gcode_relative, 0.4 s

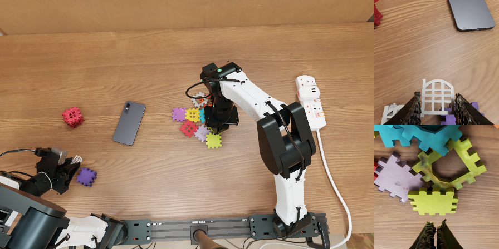R 303 -68 58, -33 5 -94, -3 -100 -4, 0. L 209 394 71, 59 -44 -68, -49 -86 13, 27. Camera 33 32 908, 33 0 -94, -4 -100 -1

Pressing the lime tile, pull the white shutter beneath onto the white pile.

T1 G91 G1 X-0.1 Y0.3 Z0.1 A0.1 B0.0 C0.1 S0.0
T2 G91 G1 X-7.6 Y11.3 Z-6.3 A-0.1 B-0.1 C-0.4 S21.0
